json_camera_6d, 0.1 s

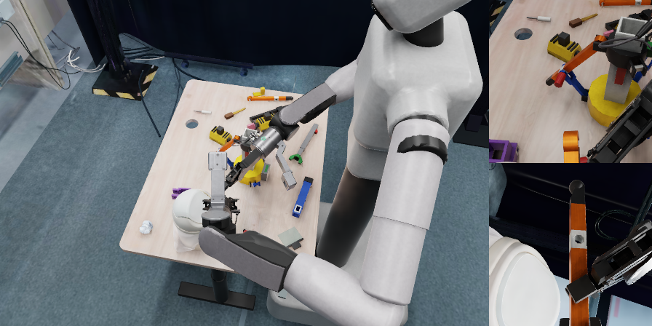R -56 64 1069, -69 66 -29, 3 -37 -93, 14. L -66 98 1053, -4 -16 99, 100 -2 4, 13. Camera 1121, 0 -60 -80
{"right": {"position": [-0.056, 0.064, 1.069], "rotation": [0.723, 0.650, -0.234, 0.034, -0.372, -0.928], "gripper": 0.014}, "left": {"position": [-0.066, 0.098, 1.053], "rotation": [-0.012, -0.987, -0.159, 0.999, -0.018, 0.041], "gripper": 0.013}}

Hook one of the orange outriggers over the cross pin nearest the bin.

{"right": {"position": [-0.056, 0.064, 1.069], "rotation": [0.721, 0.656, -0.225, 0.041, -0.365, -0.930], "gripper": 0.027}, "left": {"position": [-0.066, 0.097, 1.053], "rotation": [-0.010, -0.987, -0.158, 0.999, -0.017, 0.041], "gripper": 0.000}}
